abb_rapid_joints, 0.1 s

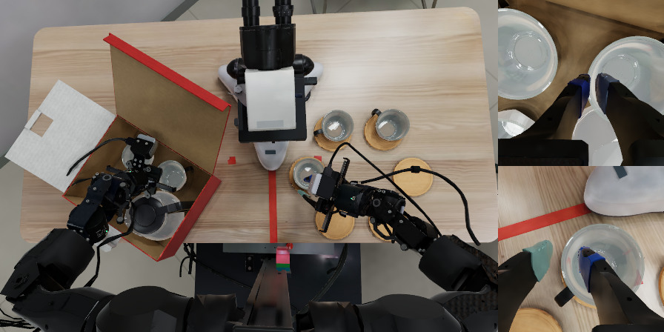R joints 13 49 -59 81 20 25 13, 215 -70 73, 26 73 -63, 94 -33 0, 24. L joints -22 -64 56 80 -66 -2 32, 252 281 65, 31 -16 -94, -31 -95 6, 6. Camera 143 -4 926, 14 7 -99, 1 -100 -7
T_ROB_R: MoveAbsJ [12.7,48.8,-58.9,80.7,20.0,24.8,13.5], vmax, fine, tool0;
T_ROB_R: g_MoveTo 24.0;
T_ROB_L: MoveAbsJ [-22.3,-64.3,56.2,79.8,-66.2,-2.4,31.6], vmax, fine, tool0;
T_ROB_L: g_MoveTo 5.6;

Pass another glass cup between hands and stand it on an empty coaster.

T_ROB_R: MoveAbsJ [12.4,53.7,-57.8,88.7,22.7,25.7,9.4], vmax, fine, tool0;
T_ROB_R: g_MoveTo 25.4;
T_ROB_L: MoveAbsJ [-24.8,-68.1,54.8,84.3,-68.6,-3.5,37.0], vmax, fine, tool0;
T_ROB_L: g_MoveTo 0.0;
